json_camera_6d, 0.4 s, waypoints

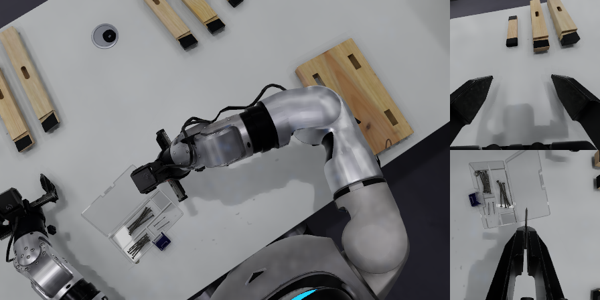R -124 48 697, -49 32 81, -52 -86 2, 2. L -393 76 739, -48 -59 65, 85 -48 19, 85. Camera 773, 0 -18 -98
{"right": {"position": [-0.124, 0.048, 0.697], "rotation": [-0.698, 0.407, -0.589, -0.517, -0.855, 0.022], "gripper": 0.002}, "left": {"position": [-0.393, 0.076, 0.739], "rotation": [-0.201, -0.646, -0.736, 0.854, -0.484, 0.192], "gripper": 0.085}}

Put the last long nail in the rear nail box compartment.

{"right": {"position": [-0.153, 0.103, 0.694], "rotation": [-0.594, 0.542, -0.595, -0.662, -0.749, -0.022], "gripper": 0.000}, "left": {"position": [-0.393, 0.076, 0.738], "rotation": [-0.201, -0.645, -0.737, 0.853, -0.485, 0.192], "gripper": 0.085}}
